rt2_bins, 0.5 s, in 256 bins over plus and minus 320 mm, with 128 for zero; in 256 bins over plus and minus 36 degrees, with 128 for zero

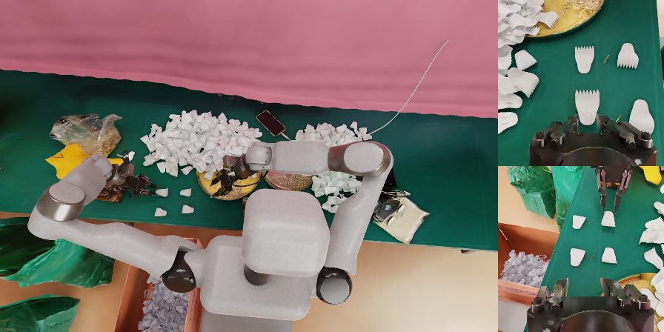R 326 190 150, -15 60 -79, 97 24 0, 46. L 344 443 39, 8 -51 -86, -99 -15 -1, 25. Camera -116 31 1236, 46 2 -89, 8 -100 2

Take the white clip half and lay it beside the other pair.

0 128 128 128 128 128 128 122 126 130 126 128 128 128 203
